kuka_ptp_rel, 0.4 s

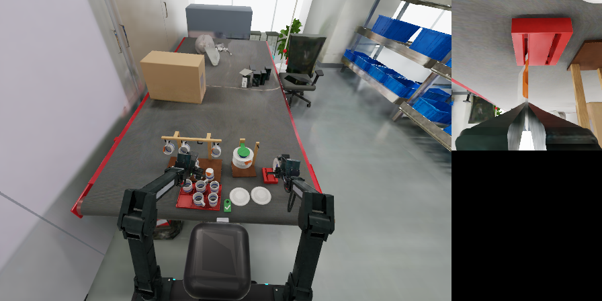R joints -6 120 81 4 -7 -4, 571 -285 126, 78 4 -62, -5 100 1, 4. L joints -10 110 76 -11 1 9, 512 189 152, 68 -12 -73, 25 97 7, 56. Camera -72 11 930, 69 1 -72, 6 -100 3

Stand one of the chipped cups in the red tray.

R: GRIP(0.0)
L: PTP_REL {A1 2.71, A2 -0.83, A3 4.22, A4 -20.09, A5 2.14, A6 8.17}
L: GRIP(40.3)
